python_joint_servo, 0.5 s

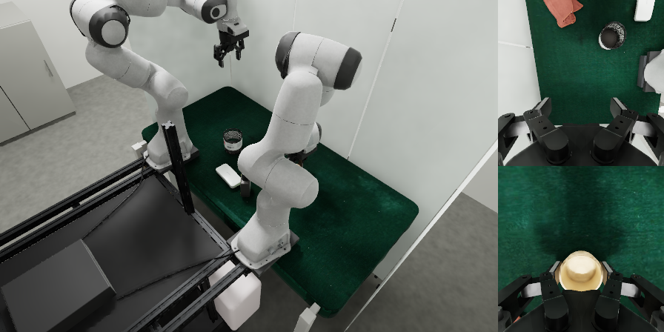R joints 8 17 13 -156 -48 164 115, 315 -147 31, 0 -14 -99, -100 5 0, 55. L joints -1 -41 0 -153 0 113 46, 333 297 358, 3 1 -100, -100 3 -3, 85. Camera -456 -681 1079, 45 49 -75, 74 -68 0
right.servo_j([0.139, 0.303, 0.233, -2.714, -0.830, 2.868, 2.008])
right.gripper.move(0.055)
left.servo_j([-0.016, -0.724, -0.004, -2.676, 0.000, 1.974, 0.800])
left.gripper.move(0.085)

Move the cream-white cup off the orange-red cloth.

right.servo_j([0.021, 0.142, 0.378, -2.778, -0.536, 2.801, 1.742])
right.gripper.move(0.015)
